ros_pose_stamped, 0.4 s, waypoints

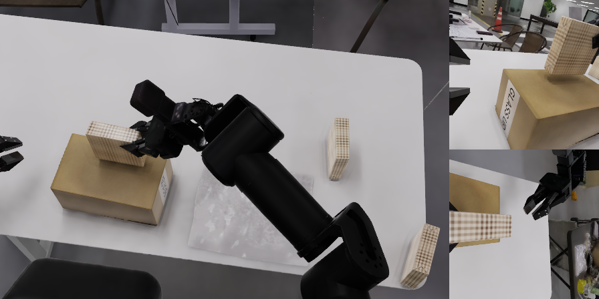R 480 113 200, 2 79 -62, 100 -2 0, 23. L 445 364 134, 69 -60 -41, -50 1 -87, 27. Camera -26 -171 1201, 46 9 -88, 19 -98 0
right_pose: {position: {x: 0.4802, y: 0.1126, z: 0.1999}, orientation: {x: -0.642, y: -0.629, z: -0.312, w: 0.306}}
right_gripper: {position: 0.0232}
left_pose: {position: {x: 0.4452, y: 0.3638, z: 0.1339}, orientation: {x: -0.467, y: 0.697, z: -0.525, w: 0.145}}
left_gripper: {position: 0.0269}

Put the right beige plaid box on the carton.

right_pose: {position: {x: 0.4810, y: 0.1132, z: 0.1821}, orientation: {x: -0.643, y: -0.630, z: -0.310, w: 0.306}}
right_gripper: {position: 0.0178}
left_pose: {position: {x: 0.4452, y: 0.3638, z: 0.1339}, orientation: {x: -0.467, y: 0.696, z: -0.525, w: 0.145}}
left_gripper: {position: 0.0265}
